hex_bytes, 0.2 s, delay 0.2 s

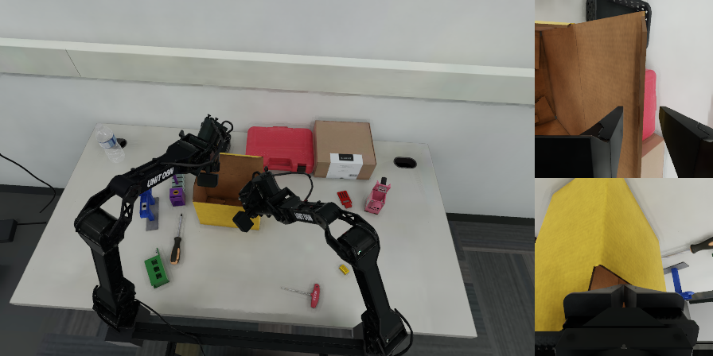R -53 949 519, -58 70 42, -59 0 -81, 0. L -145 814 625, 7 76 65, 8 -65 75, 26. Camera 1136, 2 84 55, 100 -2 0

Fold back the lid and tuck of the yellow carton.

7FD7F97F6800800800FFF80080B80580D7FA80FFFF
